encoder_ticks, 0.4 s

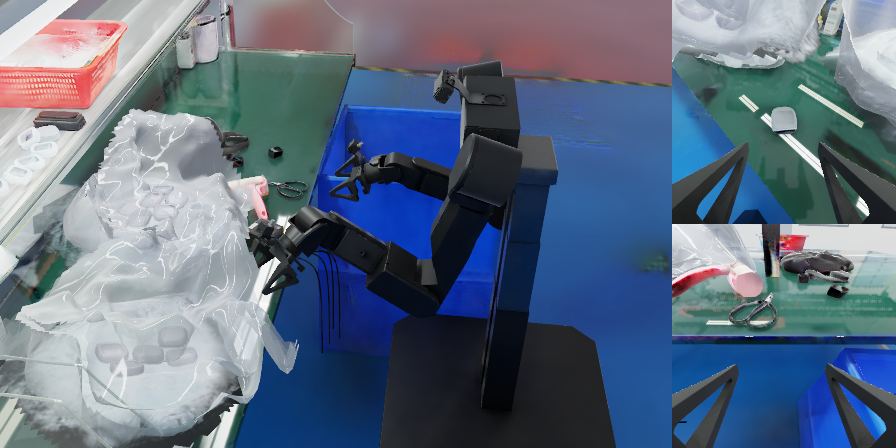R joints 15 5 -3 -123 -5 0 41, 368 -227 4, 92 0 -39, 1 -100 1, 99. L joints 18 7 0 106 -32 34 -74, 463 293 66, 62 56 -55, 68 -73 2, 79. Camera 103 1563 1107, 12 -82 -56, -99 -15 0
2214,2106,2019,652,1993,2044,2513,99,2250,2123,2044,3252,1688,2430,1210,79

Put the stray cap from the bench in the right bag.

2214,2106,2019,652,1993,2044,2513,100,2292,2123,2041,3208,1645,2457,1176,80
